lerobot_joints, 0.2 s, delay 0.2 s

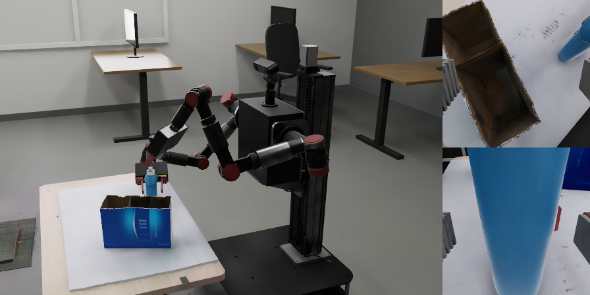R joints 135 -90 -87 -62 69 85 -70, 551 -59 84, 22 93 -29, 97 -23 0, 70. L joints -165 -100 105 -84 -35 121 2, 596 187 315, 38 -43 -82, -74 -68 1, 70. Torso joints 313. Base. Camera 955 1745 939, -35 -87 -34, -93 37 0
{"right_j1.pos": 135.1, "right_j2.pos": -89.7, "right_j3.pos": -87.4, "right_j4.pos": -62.2, "right_j5.pos": 69.3, "right_j6.pos": 85.4, "right_j7.pos": -70.1, "right_grip.pos": 100, "left_j1.pos": -165.1, "left_j2.pos": -99.5, "left_j3.pos": 104.9, "left_j4.pos": -83.6, "left_j5.pos": -35.2, "left_j6.pos": 120.9, "left_j7.pos": 2.4, "left_grip.pos": 100, "t1.pos": 313.2, "forward.pos": 0.0, "left.pos": 0.0, "turn_left.pos": 0.0}

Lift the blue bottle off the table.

{"right_j1.pos": 135.7, "right_j2.pos": -91.5, "right_j3.pos": -88.4, "right_j4.pos": -59.8, "right_j5.pos": 68.2, "right_j6.pos": 83.1, "right_j7.pos": -71.3, "right_grip.pos": 100, "left_j1.pos": -165.0, "left_j2.pos": -101.0, "left_j3.pos": 105.1, "left_j4.pos": -83.7, "left_j5.pos": -37.0, "left_j6.pos": 120.9, "left_j7.pos": 4.2, "left_grip.pos": 100, "t1.pos": 313.2, "forward.pos": -0.1, "left.pos": 0.1, "turn_left.pos": 0.0}
